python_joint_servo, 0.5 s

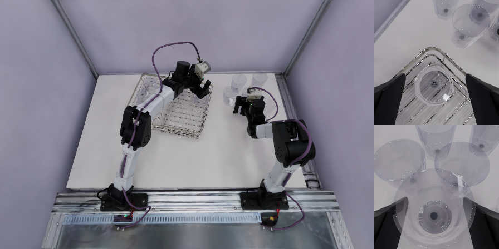R joints 5 102 41 44 4 3, 469 -271 85, 96 2 -29, 1 -100 -3, 81. L joints -29 135 118 -13 25 16, 533 -60 151, 49 -75 -44, -85 -53 -4, 85. Camera -163 16 948, 51 1 -86, -1 -100 -2
right.servo_j([0.092, 1.787, 0.720, 0.769, 0.072, 0.044])
right.gripper.move(0.081)
left.servo_j([-0.503, 2.350, 2.065, -0.233, 0.441, 0.281])
left.gripper.move(0.085)

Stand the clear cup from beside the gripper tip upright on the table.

right.servo_j([0.090, 1.784, 0.679, 0.802, 0.063, 0.012])
right.gripper.move(0.061)
left.servo_j([-0.494, 2.360, 2.040, -0.229, 0.452, 0.298])
